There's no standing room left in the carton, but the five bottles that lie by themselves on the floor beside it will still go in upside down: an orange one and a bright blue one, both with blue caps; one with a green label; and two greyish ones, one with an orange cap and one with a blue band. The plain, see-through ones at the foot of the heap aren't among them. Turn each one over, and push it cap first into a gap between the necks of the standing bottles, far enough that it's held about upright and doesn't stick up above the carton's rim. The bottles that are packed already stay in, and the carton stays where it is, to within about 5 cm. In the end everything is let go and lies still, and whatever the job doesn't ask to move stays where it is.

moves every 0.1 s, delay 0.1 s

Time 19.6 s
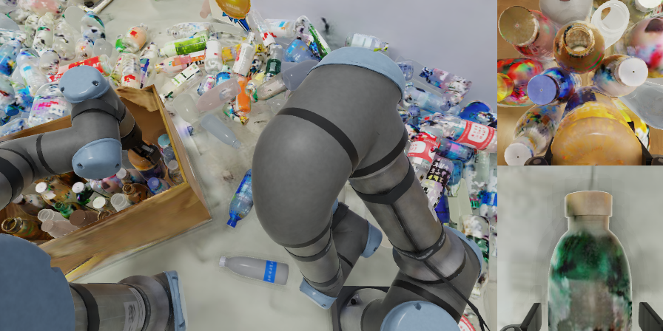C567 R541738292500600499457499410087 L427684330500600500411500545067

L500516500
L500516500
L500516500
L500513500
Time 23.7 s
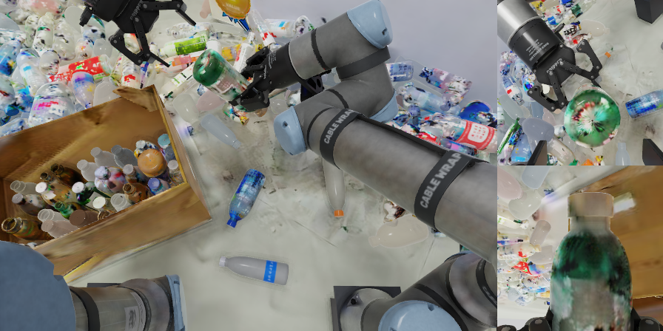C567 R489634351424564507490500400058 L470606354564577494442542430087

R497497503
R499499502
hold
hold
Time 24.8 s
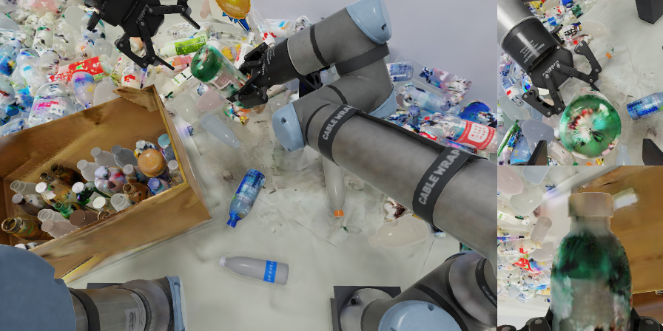C567 R489634352424564507490500400058 L473609353564576493443543430087

L528528496
L526527497
L520522498
L515517499
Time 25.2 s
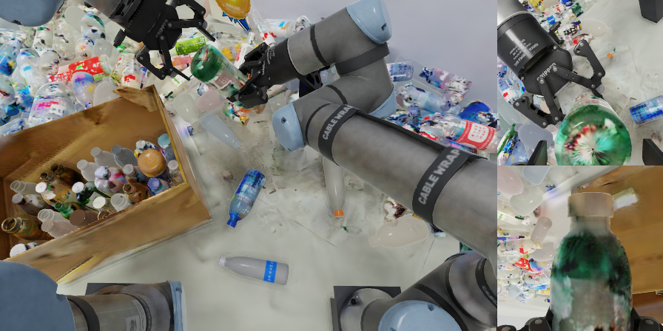C567 R489634352424564507490500400058 L480616352564576494442543430087

L509511499500500501460
L505506500500500501460
L503503500500500501460
hold
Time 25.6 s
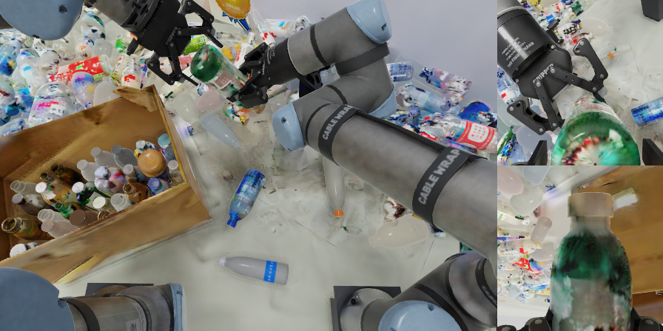C567 R489634352424564507490500400058 L482618352564577494442543430068

L500501500500500500460
L500501500500500500460
L500501500500500500460
R499499499500499500529 L500500500500500500460
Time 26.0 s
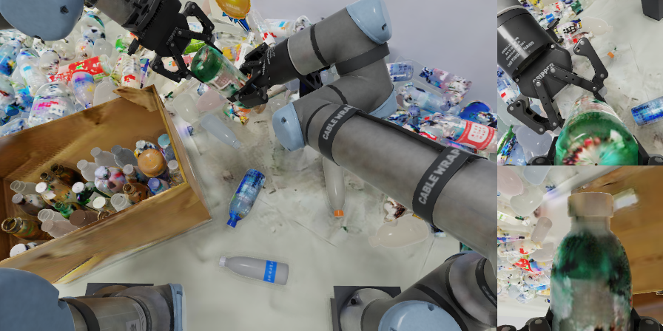C567 R489634352424564507490500400058 L482618352564577494442543430064

R500498499500499500529
R500498499500499500529 L499500500
R501498499500500500529 L499499500
R505495499500500500522 L495495500
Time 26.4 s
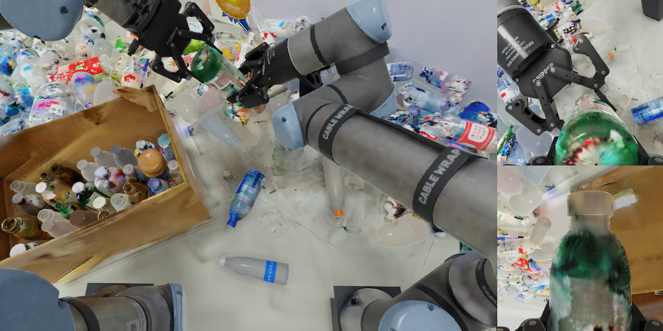C567 R489634352424564507491500400084 L481618352564577494442542430064

R509492499500500500507 L492491500
R522486496500499499500 L476480497500500502490
R534480493499497498500 L462469494500500503490
R537489487499494494500 L439462484500500507490
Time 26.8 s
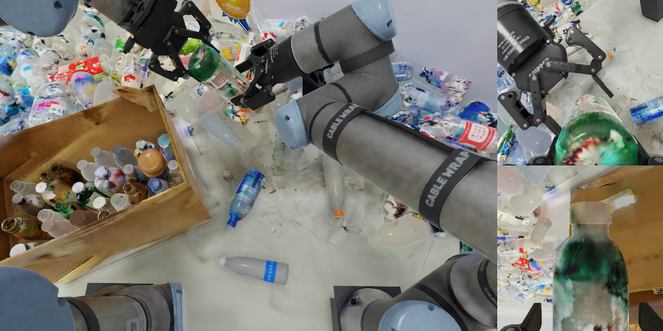C567 R492632351424565507491500400087 L478615352564577494442542430064

R536499482499490491500 L421458475500500510490
R523525475500485486500 L406461465500501513490
R510547470501481483500 L396465458500502516490
R498572465502475478500 L389476455499503520490
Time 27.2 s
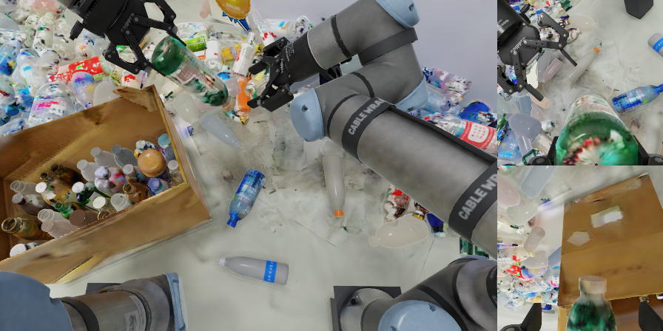C567 R499633347429571500500500400087 L459606346557582493439537430064

R488590461503471475500 L386485453499503524490
R486604457506465471500 L385504454500503527490
R486610455508461469500 L386519456501502529490
R490613453512456469500 L387534458502501530490
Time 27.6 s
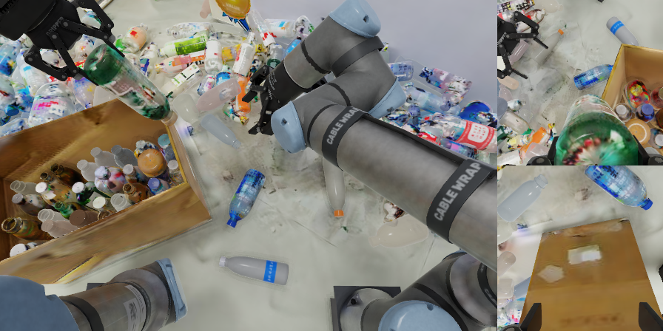C567 R496658337451586486529501404087 L428605335537593492430522432064

R494614452514452469500 L388545461504501530490
R498612451518449470500 L392554463505500528490
R501609450521446471500 L395561465505499526490
R502603454522449475500 L410570469505498522490
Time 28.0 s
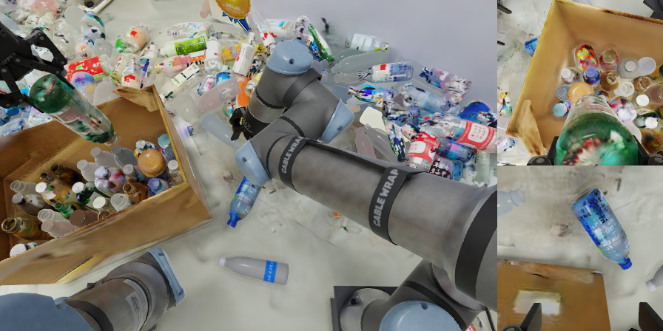C567 R495682327477596484560501420087 L405616327517598495427509433064

R502598458522452479500 L424577474504498518490
R502586468517463485500 L445575481503498513490
R502576477513472490500 L462571486502499509490
R502559485508482494500 L477557491502499506490
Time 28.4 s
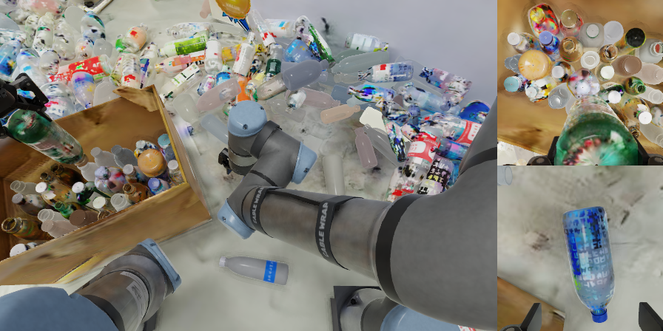C567 R495706317498600496586500450087 L387636321502600499427501432064

R502545491505489496500 L487544495501500504490
R502529495503494498500 L493529497
R501517497501497499500 L497517499
R501509498 L498509499
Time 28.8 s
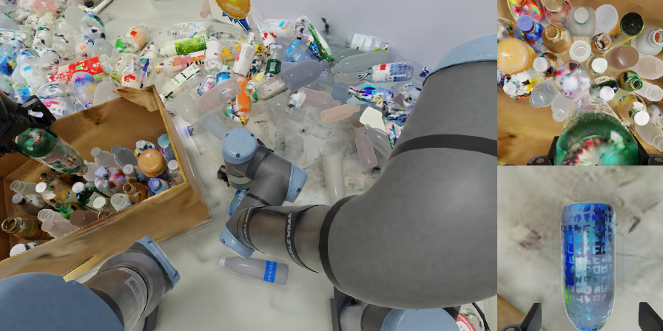C567 R495714316500600499589499455087 L385644320500600500427500432064

R500505499 L499504500
R500503499
R500502499
hold
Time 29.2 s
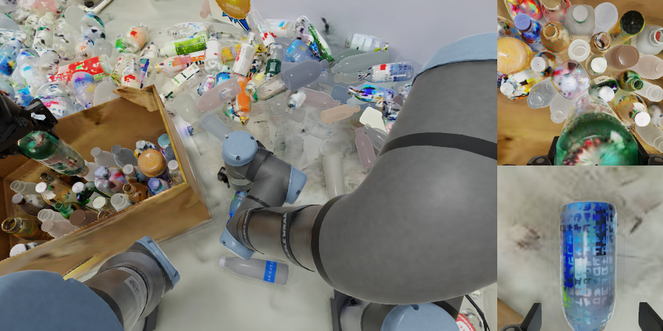C567 R495715316500600499590499456087 L385645320500600500427500432064

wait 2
R501505499 L502501498
R501508499 L505503497
R501512499500501500500 L506507496
R502514499 L506509496
R501515499 L504512497
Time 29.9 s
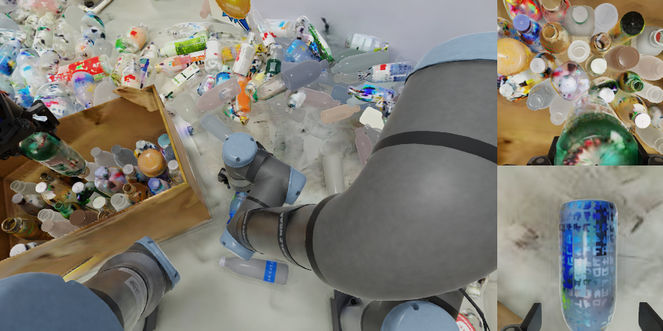C567 R495718315500600499590499456087 L386646320500600500427499432064

R501516499 L503513498
R501516499 L501514499
R501517499 L501515500
R501513500 L500512500
